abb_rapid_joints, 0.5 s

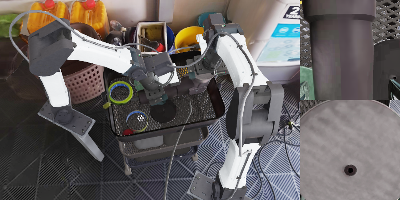R joints 32 114 99 -69 0 -4, 340 -95 129, 8 6 -99, 59 -81 0, 98. L joints -48 99 56 -28 0 -2, 241 37 45, 23 -25 -94, -72 -69 1, 86. Camera -160 -132 885, 38 20 -90, 46 -89 0
T_ROB_R: MoveAbsJ [32.3,113.6,98.8,-69.4,-0.3,-3.9], vmax, fine, tool0;
T_ROB_R: g_MoveTo 98.2;
T_ROB_L: MoveAbsJ [-48.4,98.7,56.5,-27.7,-0.4,-2.3], vmax, fine, tool0;
T_ROB_L: g_MoveTo 86.2;

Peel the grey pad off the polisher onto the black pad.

T_ROB_R: MoveAbsJ [32.3,113.7,99.2,-69.3,-0.2,-3.4], vmax, fine, tool0;
T_ROB_L: MoveAbsJ [-47.7,99.1,55.3,-27.0,-0.2,-1.6], vmax, fine, tool0;
T_ROB_L: g_MoveTo 85.7;
